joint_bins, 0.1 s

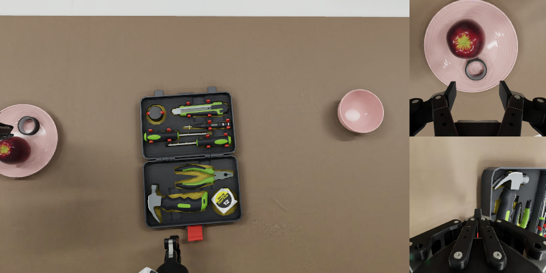R joints -39 -28 102 -137 -2 155 -23, 309 66 45, 50 2 -87, 87 6 50, 0. L joints 11 6 -7 -114 -1 125 -143, 594 479 135, 8 -2 -100, 49 87 2, 62. Camera 439 7 869, 16 -2 -99, -1 -100 2

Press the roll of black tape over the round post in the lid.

128 128 128 128 127 128 129 0 128 130 128 127 129 131 127 181
